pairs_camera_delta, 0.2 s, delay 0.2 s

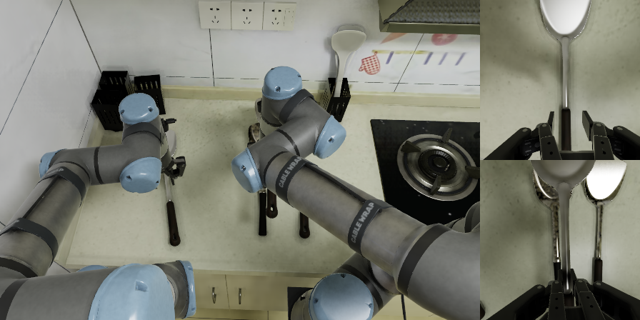R 83 12 996, 0 53 85, 100 3 -2, 14. L -206 60 1019, 0 53 85, 98 -18 12, 45. Camera 994, 0 -53 -85

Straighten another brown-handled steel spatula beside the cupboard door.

R: position x=+0 y=+0 z=+0 grip=-14 | L: position x=-2 y=+18 z=+42 rotation rx=+0.0 ry=-0.1 rz=-0.1
